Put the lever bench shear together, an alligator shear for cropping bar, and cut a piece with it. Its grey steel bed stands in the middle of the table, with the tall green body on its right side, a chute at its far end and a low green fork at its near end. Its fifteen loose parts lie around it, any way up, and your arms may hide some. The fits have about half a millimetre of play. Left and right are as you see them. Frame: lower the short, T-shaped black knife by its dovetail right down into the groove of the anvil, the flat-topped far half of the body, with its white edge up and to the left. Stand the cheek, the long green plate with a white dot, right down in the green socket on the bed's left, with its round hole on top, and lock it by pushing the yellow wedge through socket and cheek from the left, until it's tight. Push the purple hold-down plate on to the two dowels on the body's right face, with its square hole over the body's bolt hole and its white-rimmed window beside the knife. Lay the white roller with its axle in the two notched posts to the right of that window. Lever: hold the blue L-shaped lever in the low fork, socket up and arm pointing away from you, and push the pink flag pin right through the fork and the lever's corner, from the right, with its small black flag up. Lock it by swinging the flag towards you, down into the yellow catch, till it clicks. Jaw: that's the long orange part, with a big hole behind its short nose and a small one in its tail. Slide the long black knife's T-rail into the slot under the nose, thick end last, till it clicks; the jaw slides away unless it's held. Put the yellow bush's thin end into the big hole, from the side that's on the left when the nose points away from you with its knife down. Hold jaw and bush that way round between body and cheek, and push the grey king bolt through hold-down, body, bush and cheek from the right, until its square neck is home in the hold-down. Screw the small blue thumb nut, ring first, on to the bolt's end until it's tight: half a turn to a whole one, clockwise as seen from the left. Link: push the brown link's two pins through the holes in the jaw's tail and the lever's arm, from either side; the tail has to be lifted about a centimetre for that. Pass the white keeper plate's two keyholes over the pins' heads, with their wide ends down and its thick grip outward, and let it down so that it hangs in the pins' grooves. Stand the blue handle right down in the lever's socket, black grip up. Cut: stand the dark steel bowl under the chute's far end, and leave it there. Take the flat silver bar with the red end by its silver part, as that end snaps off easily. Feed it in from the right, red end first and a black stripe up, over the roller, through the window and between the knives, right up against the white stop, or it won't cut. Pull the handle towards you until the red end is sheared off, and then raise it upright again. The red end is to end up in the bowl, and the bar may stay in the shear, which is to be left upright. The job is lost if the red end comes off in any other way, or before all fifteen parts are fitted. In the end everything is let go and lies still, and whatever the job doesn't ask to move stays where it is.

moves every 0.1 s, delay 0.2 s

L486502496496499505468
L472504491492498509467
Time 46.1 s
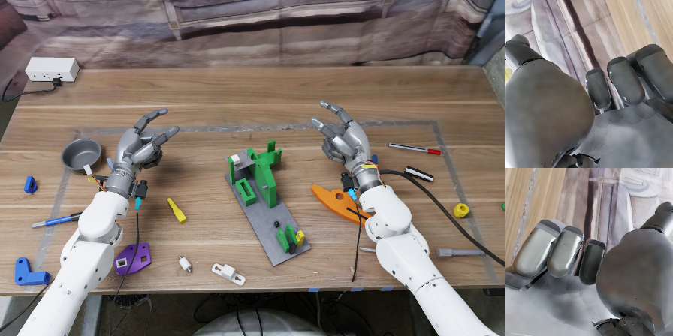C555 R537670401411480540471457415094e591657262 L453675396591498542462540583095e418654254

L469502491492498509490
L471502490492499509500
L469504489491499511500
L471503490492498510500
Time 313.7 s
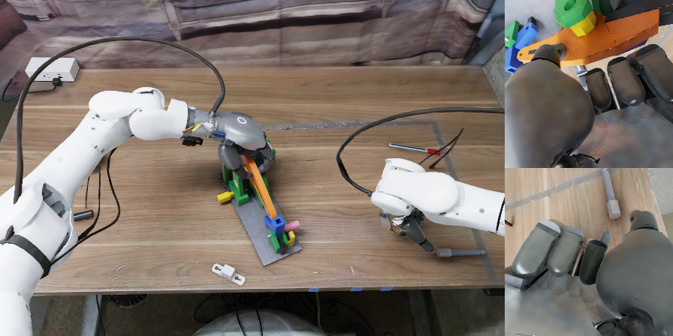C555 R598702337584546472509437423035e623607286 L502684370513598487580497559013e427619302

hold
R503502500507501500500
R506505499515502499500
R506509494518502499500
R503511491517501500500
R504511492516501500500
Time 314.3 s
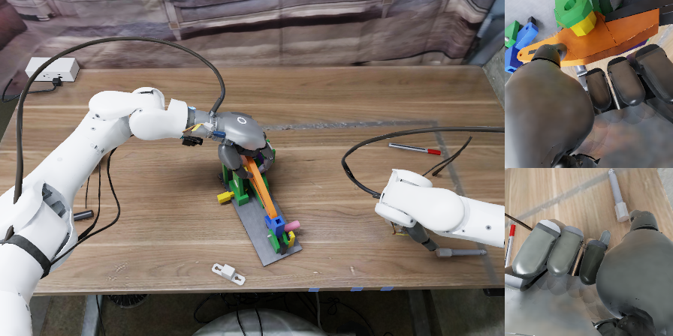C555 R600702339584549476507447416035e625607283 L502684370513598487580497559013e427619302

R505511492516501499500
R505510492515501499500
R504511491513501500500e501508491
R504509492510501500500e499506496
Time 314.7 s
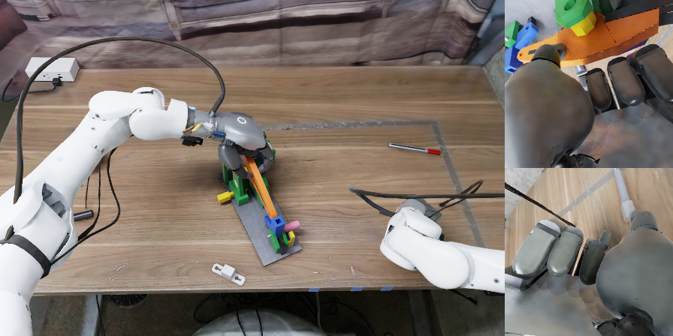C555 R603704339584553490505474403035e628611274 L502684370513598487580497559013e427619302

R505509493510501499500
R506507497513502499500
R506509494510502499500
R504508493504501499500
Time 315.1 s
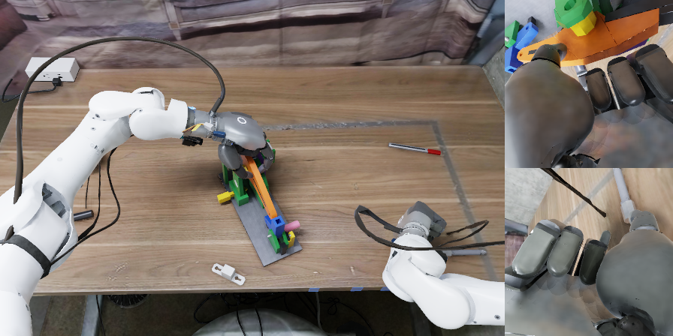C555 R604706338584555499503494400035e628614271 L502684370513598487580497559013e427619302

R501505496
R500502499
hold
hold
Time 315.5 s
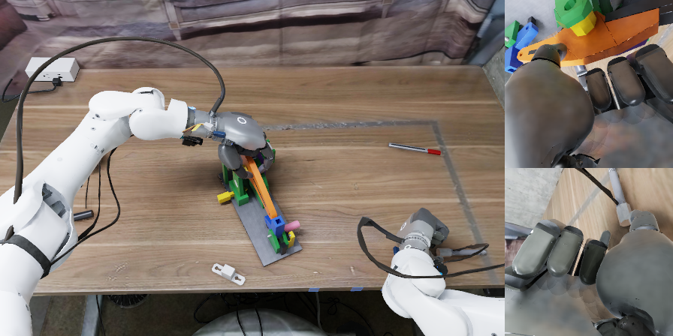C555 R605708337584554502502500400035e627617270 L502684370513598487580497559013e427619302

R502503499
R504505500
R504507500
R505507499
R504507499
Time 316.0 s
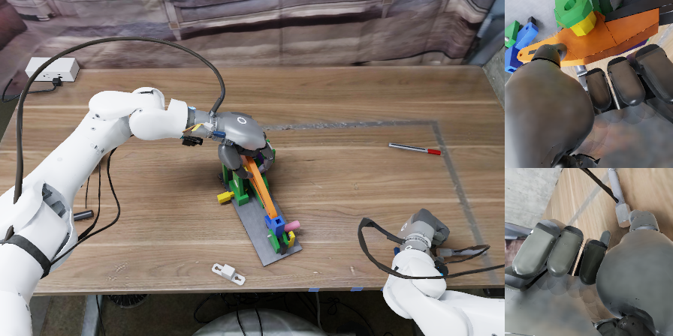C555 R606709337584554502502500400035e627617270 L502684370513598487580497559013e427619302

R505507499
R504506499
R504506499
R504507499
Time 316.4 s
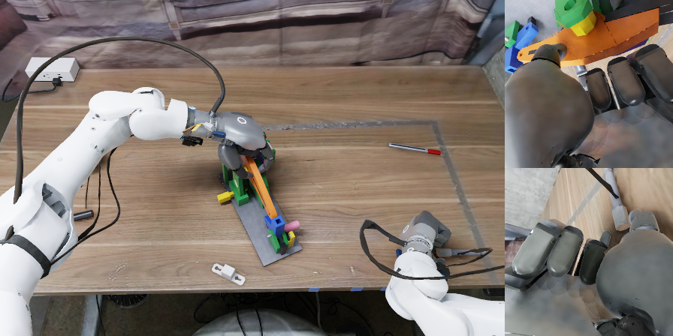C555 R608712337584554502502500400035e627618270 L502684370513598487580497559013e427619302

R504506499
R502504499500499500464
R501503499500499500464
R501502499500500500487
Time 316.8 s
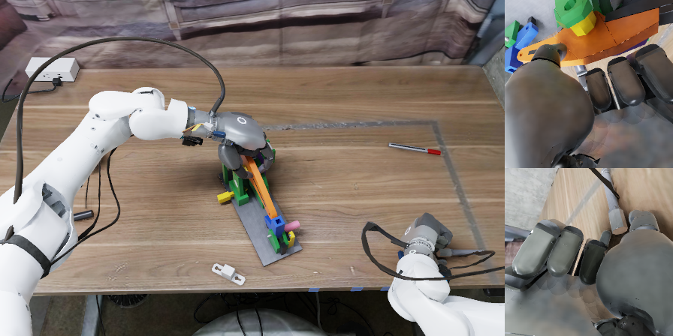C555 R609714337584554502502500400025e627619270 L502684370513598487580497559013e427619302

R501502499499500500487
R500500500500500500487
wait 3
R496483503499503503490
R492465507498507507490
R485466518500510511490
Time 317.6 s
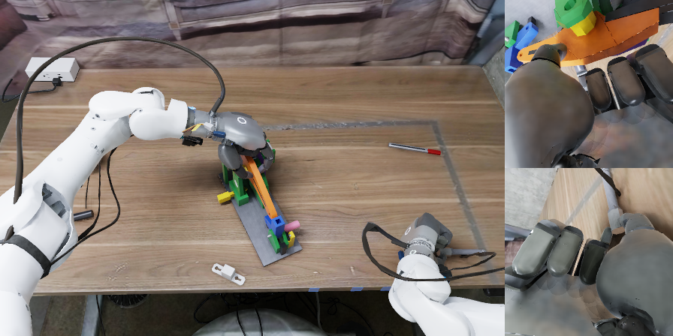C555 R610713337584555501502500400016e627618270 L502684370513598487580497559013e427619302

R481477523500511513490
R481485521499512513490
R482484522500513513490
R482485522500513513490
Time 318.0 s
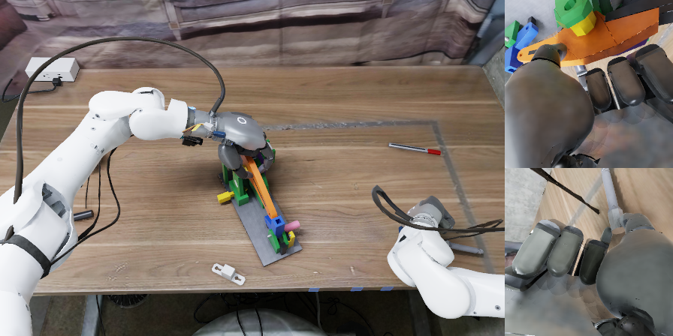C555 R604705340574566486487494401016e628613273 L502684370513598487580497559013e427619302

R483486522499513513490
R484486523499513513490
R484486524500513513490
R485487523500513513490
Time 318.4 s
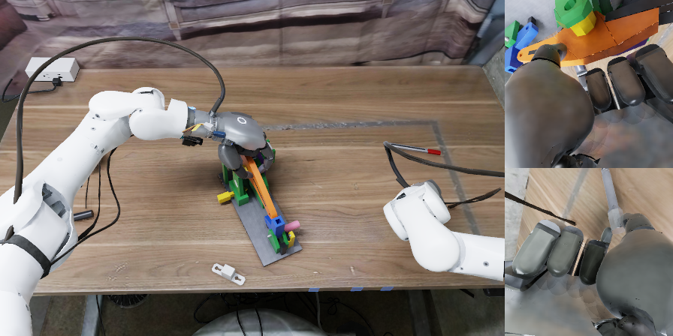C555 R597701345556577470470485406016e626611279 L502684370513598487580497559013e427619302

R484487522500513513490e494488518
R485487522500514513490e493487518
R486487522499513512490
R486489521499513512490
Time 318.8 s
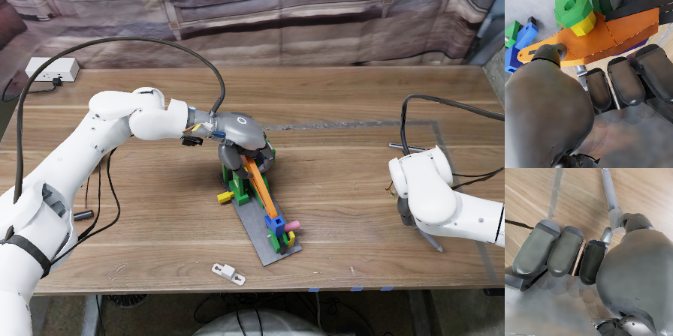C555 R589698351533585458456474414016e623609285 L502684370513598487580497559013e427619302

R485489522499513513490
R485491521499514513490
R486492520499514513490
R486493519498514513490e493496511
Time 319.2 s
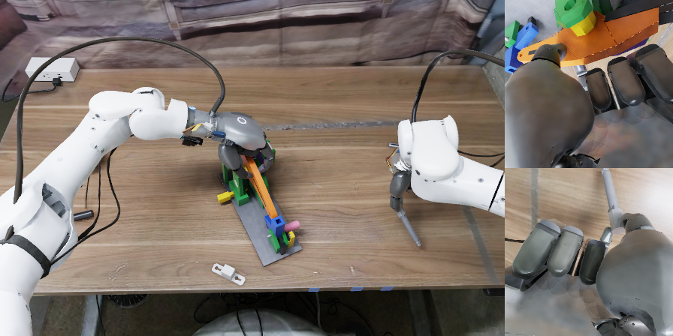C555 R582695358508586450447461425016e620607290 L502684370513598487580497559013e427619302

R486493519498514513490e493495511
R487491521499514512490
R487492520499514513490
R493495512499508508490
